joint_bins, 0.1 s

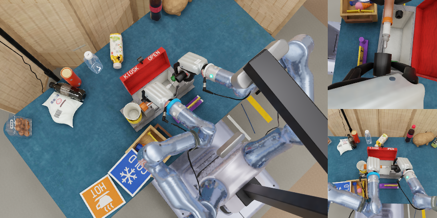R joints 87 -49 7 -125 11 56 -25, 435 -114 234, -4 42 -91, 100 9 0, 34, tips -2 74 130, 0 129 137, -11 89 83, -29 88 79, -49 93 78. L joints -97 -90 -43 -103 -29 105 85, 438 26 235, 15 -1 -99, 99 -4 15, 21, tips 8 72 133, 10 118 139, 16 85 84, 33 86 78, 51 92 73. Camera 204 194 1292, 16 -15 -98, -66 -75 1

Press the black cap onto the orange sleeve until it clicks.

130 127 128 129 130 129 128 37 128 128 128 128 128 128 128 128 128 128 128 128 128 128 128 128 128 128 128 128 128 128 0 128 128 128 128 128 128 128 128 128 128 128 128 128 128 128
